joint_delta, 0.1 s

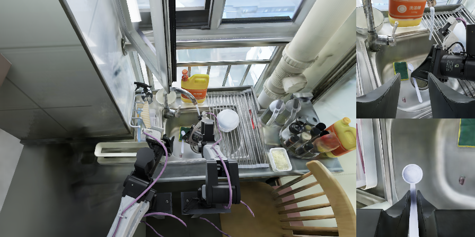R joints -2 80 28 7 -29 28, 308 -50 45, 64 46 -62, -5 -77 -63, 8. L joints -23 24 29 -13 2 -11, 229 26 233, 90 -41 -14, -38 -90 20, 35. Camera -114 -4 982, 50 -2 -87, -4 -100 0

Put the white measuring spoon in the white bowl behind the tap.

R472428551430457593494 L458493477510447446499
